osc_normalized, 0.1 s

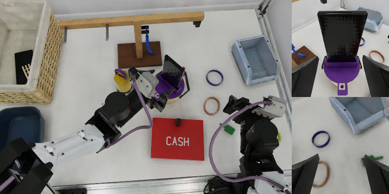R 272 -348 103, 92 -32 -24, -36 -92 -15, 80. L 336 -64 191, 65 -76 -2, -76 -65 0, 80. Camera 68 -4 811, 33 -1 -94, -7 -100 -1

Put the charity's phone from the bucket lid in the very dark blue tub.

[0.000, 0.000, 0.000, 0.000, 0.000, 0.000, -1.00, 0.013, -0.012, 0.000, -0.001, -0.005, -0.002, -1.00]
